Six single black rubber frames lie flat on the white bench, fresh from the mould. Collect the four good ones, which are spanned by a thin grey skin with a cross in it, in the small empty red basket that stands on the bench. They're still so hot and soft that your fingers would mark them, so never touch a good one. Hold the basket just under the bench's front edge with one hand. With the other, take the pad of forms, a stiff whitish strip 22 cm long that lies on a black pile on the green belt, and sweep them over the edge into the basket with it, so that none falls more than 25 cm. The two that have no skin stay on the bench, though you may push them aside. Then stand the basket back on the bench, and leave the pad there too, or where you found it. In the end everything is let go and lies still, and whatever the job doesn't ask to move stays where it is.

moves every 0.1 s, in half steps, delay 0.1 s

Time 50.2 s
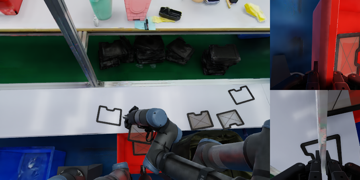C568 R493719296456588517463500407009 L520760227496590543492457590015

R502510506502482504492
R500506506502486504492
R500508506502490502492
R500508504500494502492
R498508502500494502492
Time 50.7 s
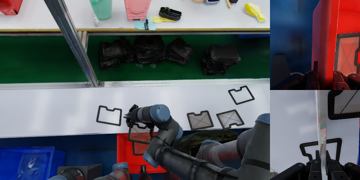C568 R493722297452587513474500403009 L520760227496590543492457590015

R500508502500494504492
R500506502502494504492
R500506502
R500506500500496500492
R500506500
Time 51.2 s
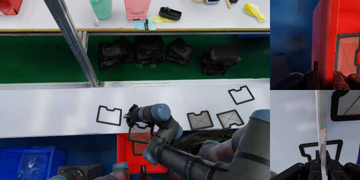C568 R493723298449586511478500402009 L520760227496590543492457590015

R500506500500496502492
R500506500
R500506500502496502492
R502506500500496502492
R502504500
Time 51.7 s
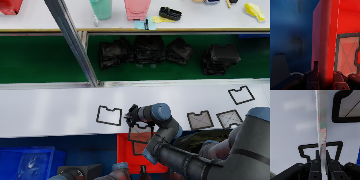C568 R493724298448585510480500402009 L520760227496590543492457590015

R502504500
R500504500
R500506500
R500506500
R500504500500500500514
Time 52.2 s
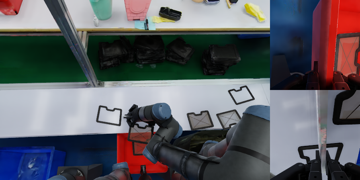C568 R493725298447585509482499402009 L520760227496590543492457590015

R500502500500500500509
R500500500500500500509
hold
hold
hold
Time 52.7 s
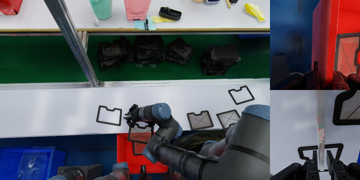C568 R493726298448585509482499402017 L520760227496590543492457590015

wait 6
R502502500499500486500
R502502498495500474500
R500498500494500466500
R500498500494500466500
R500500500497500478500
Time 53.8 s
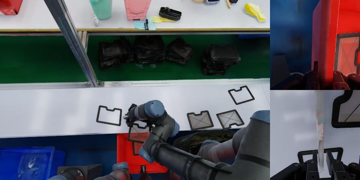C568 R494726298462592506482499402017 L520760227496590543492457590015

R500500500498500490500
R500500500500500500482
R500500500500500500482
R500500500500500500483
R500500500500500500492
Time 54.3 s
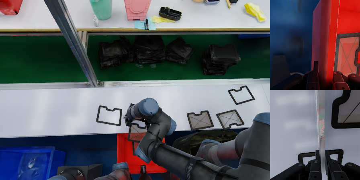C568 R494726298468595506482500402009 L520760227496590543492457590015

R500500500500500500492
R500500500500500500492
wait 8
R499500488500500502492
R497498478502500506492
R497498468
R497500468
R497500468
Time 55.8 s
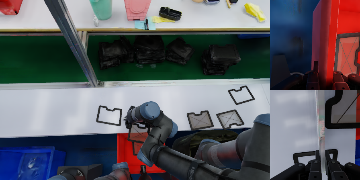C568 R493726294466594506482500402009 L520760227496590543492457590015

R497500470
R497500472
R497500476
R497500478
R499498482
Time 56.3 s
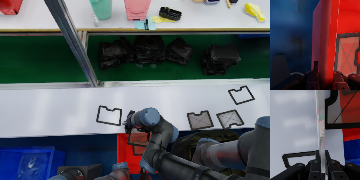C568 R493726288466594506482500402009 L520760227496590543492457590015

R498468490
R500440496
R498446500
R498478500
hold
